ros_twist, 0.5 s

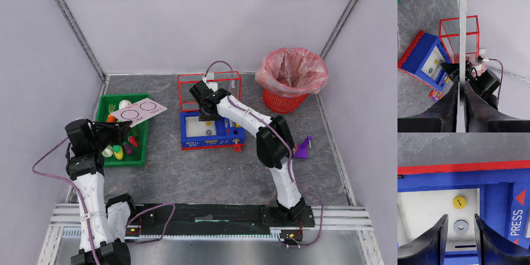R 393 -7 100, 50 2 -87, 4 -100 0, 32. L 263 279 268, 88 -22 -42, 40 -11 91, 6. Camera -159 7 949, 49 3 -87, 1 -100 -3

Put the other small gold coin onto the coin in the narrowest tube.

right_twist: {linear: {x: 0.001, y: 0.001, z: -0.019}, angular: {x: 0.00, y: 0.00, z: -0.01}}
right_gripper: {position: 0.032}
left_twist: {linear: {x: 0.000, y: 0.000, z: 0.000}, angular: {x: 0.00, y: 0.00, z: 0.00}}
left_gripper: {position: 0.000}
